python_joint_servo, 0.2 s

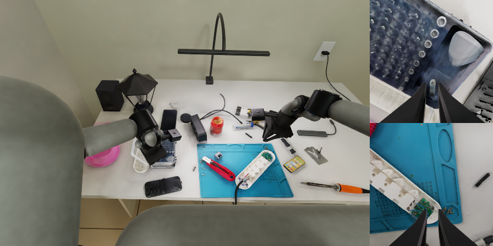R joints -29 60 -39 -105 -5 28 -66, 490 -249 107, 0 26 -97, 99 -14 -4, 13. L joints -32 46 -57 -109 23 68 -16, 435 163 48, 13 -4 -99, -84 -54 -9, 14. Torso joints 680. Base. Camera 61 60 639, 69 -1 -73, 0 -100 1
right.servo_j([-0.503, 1.050, -0.679, -1.827, -0.091, 0.489, -1.157])
right.gripper.move(0.013)
left.servo_j([-0.552, 0.811, -1.001, -1.909, 0.395, 1.183, -0.272])
left.gripper.move(0.014)
torso.move(0.680)
base.move(0.000, 0.000, 0.000)

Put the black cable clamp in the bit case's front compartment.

right.gripper.move(0.014)
left.servo_j([-0.560, 0.811, -1.001, -1.909, 0.395, 1.183, -0.274])
